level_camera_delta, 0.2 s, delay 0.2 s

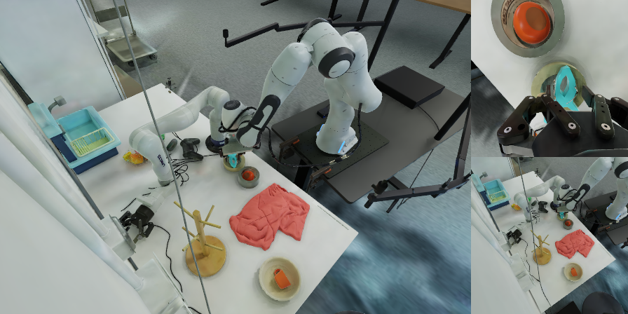R -15 998 847, 0 100 0, -98 -1 -19, 60. Camera 1049, 0 76 65, 100 0 0

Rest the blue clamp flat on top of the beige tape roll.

R510422487501500499521
